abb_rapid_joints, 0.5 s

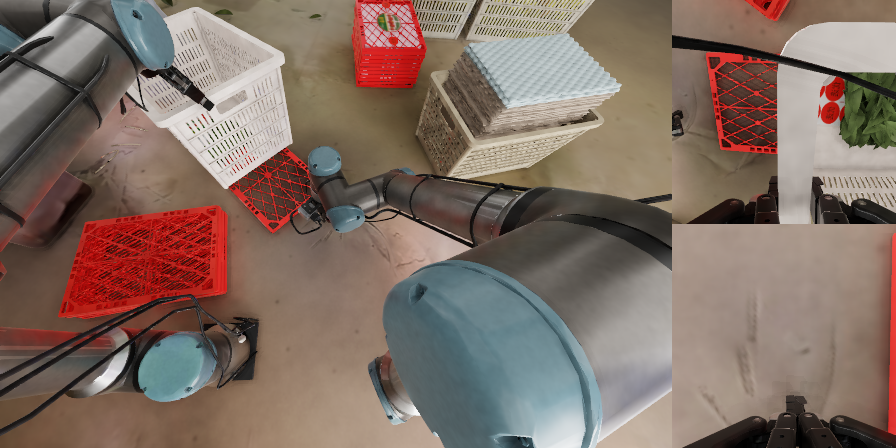R joints 111 -74 121 -137 -89 67, 404 3 32, 1 1 -100, 72 69 1, 1. L joints 86 -85 89 -107 -109 39, 584 298 345, 19 -35 -92, 72 69 -11, 27. Camera 64 -2 756, 40 -4 -91, -3 -100 3
T_ROB_R: MoveAbsJ [111.0,-74.5,121.3,-137.3,-89.5,67.1], vmax, fine, tool0;
T_ROB_R: g_MoveTo 1.0;
T_ROB_L: MoveAbsJ [86.1,-84.6,89.2,-107.3,-109.3,38.9], vmax, fine, tool0;
T_ROB_L: g_MoveTo 26.7;

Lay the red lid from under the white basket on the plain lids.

T_ROB_R: MoveAbsJ [113.8,-70.8,107.8,-128.4,-89.2,69.9], vmax, fine, tool0;
T_ROB_R: g_MoveTo 40.2;
T_ROB_L: g_MoveTo 0.1;
